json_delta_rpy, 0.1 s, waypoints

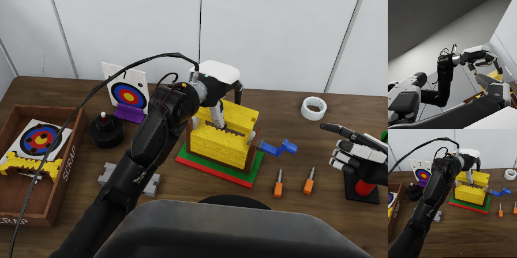R 436 -250 236, 12 87 48, 87 14 -47, 73, tips -5 92 187, -5 184 182, -14 122 115, -33 124 111, -52 128 109. L 526 -43 196, -3 -34 -94, 87 -48 14, 57, tips 10 102 184, 8 178 179, 17 123 114, 36 124 110, 55 128 108. Camera -3 21 815, 61 2 -79, 4 -100 0

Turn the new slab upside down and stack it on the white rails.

{"right": {"position": {"x": 0.3, "y": 0.4, "z": -0.3}, "rotation": {"roll": 0.1, "pitch": 0.1, "yaw": 0.2}, "grip": 0.77, "thumb": {"thumb_x": 0.0, "thumb_y": 1.2, "thumb_z": 0.0}, "index": {"index_x": 0.0, "index_y": -0.9, "index_z": 0.0}, "middle": {"middle_x": 0.0, "middle_y": 0.0, "middle_z": -0.2}, "ring": {"ring_x": 0.0, "ring_y": 0.0, "ring_z": -0.1}}, "left": {"position": {"x": -3.8, "y": -2.2, "z": -12.4}, "rotation": {"roll": -1.0, "pitch": 3.2, "yaw": 0.0}, "grip": 0.36, "thumb": {"thumb_x": 0.0, "thumb_y": -0.1, "thumb_z": 0.0}, "index": {"index_x": 0.0, "index_y": -0.1, "index_z": 0.0}, "middle": {"middle_x": 0.0, "middle_y": 0.0, "middle_z": -0.1}}}
